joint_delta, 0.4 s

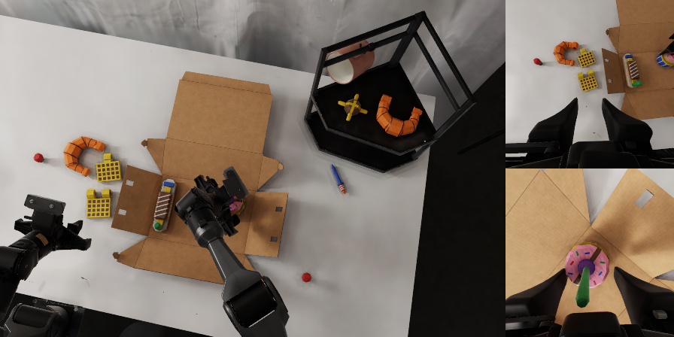R joints 48 122 -93 -21 63 100, 359 -41 43, 24 -20 -95, -71 -70 -4, 81. L joints -1 52 -35 -5 46 6, 223 281 162, 50 -3 -86, -7 -100 0, 43. Camera 122 -165 1272, 27 6 -96, 21 -98 0

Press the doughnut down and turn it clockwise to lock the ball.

R511459484495547475501 L500500500500500500499
